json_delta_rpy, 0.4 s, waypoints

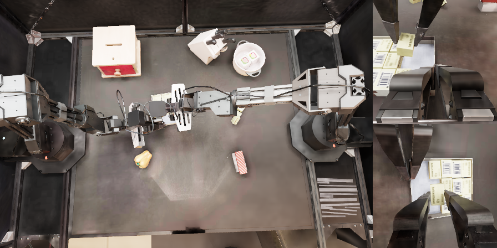R 94 63 55, 14 45 -88, 97 12 21, 19. L 53 95 27, 10 -90 -43, -99 -11 1, 1. Camera -146 15 917, 22 -1 -98, -4 -100 0

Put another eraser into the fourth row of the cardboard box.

{"right": {"position": {"x": -1.5, "y": 2.7, "z": -6.0}, "rotation": {"roll": -0.2, "pitch": -0.1, "yaw": 0.1}, "grip": 0.08}, "left": {"position": {"x": 0.0, "y": 0.0, "z": 0.1}, "rotation": {"roll": 0.0, "pitch": 0.0, "yaw": -0.1}, "grip": 0.00}}
